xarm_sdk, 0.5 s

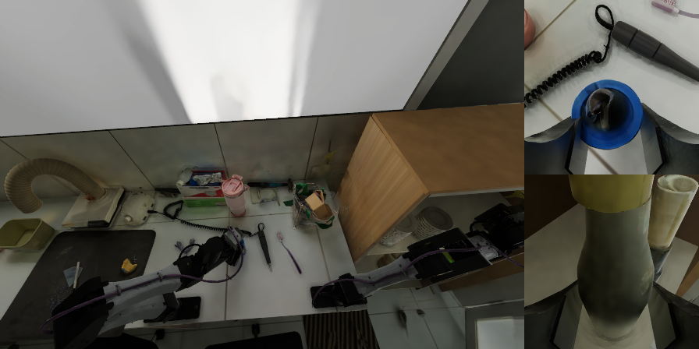R 175 -912 196, 57 -82 -10, -82 -57 -1, 64. L 192 55 68, 57 -64 -51, -75 -66 -1, 47. Camera -84 -42 884, 62 -2 -79, -7 -100 -3
right.set_servo_cartesian([174.6, -911.9, 195.7, -175.2, -84.5, -59.9])
right.set_gripper_position(626)
left.set_servo_cartesian([192.5, 54.7, 67.9, -179.4, -59.4, -49.0])
left.set_gripper_position(461)

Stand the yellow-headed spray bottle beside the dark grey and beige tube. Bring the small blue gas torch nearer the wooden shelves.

right.set_servo_cartesian([176.0, -910.8, 189.7, -177.7, -84.3, -56.7])
right.set_gripper_position(232)
left.set_servo_cartesian([192.5, 54.7, 68.0, -179.4, -59.4, -49.0])
left.set_gripper_position(35)
